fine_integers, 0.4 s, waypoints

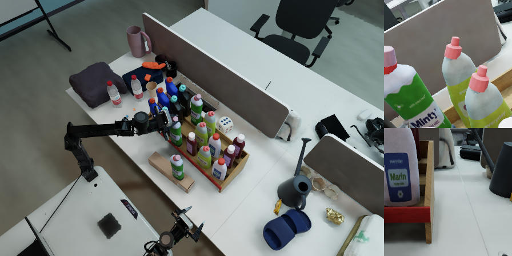R 249 -309 175, 100 -3 -3, -3 -100 2, 88. L 455 44 390, 93 -30 -19, -35 -85 -39, 28. Camera 46 -476 1364, 37 37 -85, 71 -70 1
24939,-30851,17474,22309,-47,21623,8840,45506,4361,38957,-22197,8409,-19588,2805

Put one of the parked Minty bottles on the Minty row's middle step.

24940,-30852,17482,22305,-49,21627,8840,52952,5623,39551,-22201,9583,-19791,0
